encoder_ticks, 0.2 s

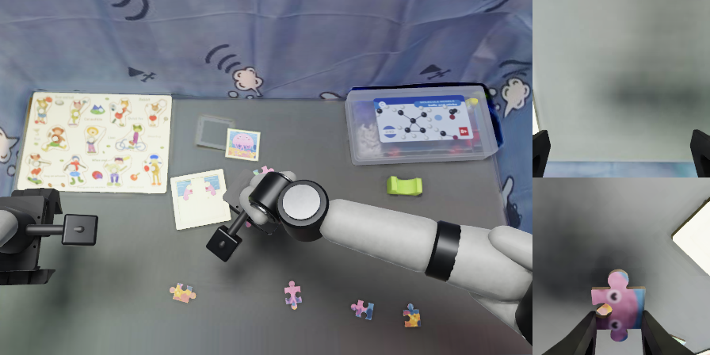R joints -52 32 -78 -107 -34 17 -72, 369 4 55, 1 1 -100, 60 80 1, 27. L joints -62 91 -80 -124 -2 25 -55, 302 331 138, 0 0 -100, -100 -4 0, 89. Camera 230 -6 743, 29 -1 -96, 1 -100 1
1459,2417,1163,830,1661,2236,1223,27,1343,3080,1142,633,2031,2327,1424,89

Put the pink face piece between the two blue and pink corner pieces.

1467,2378,1170,850,1662,2295,1206,22,1343,3080,1142,633,2031,2327,1424,89
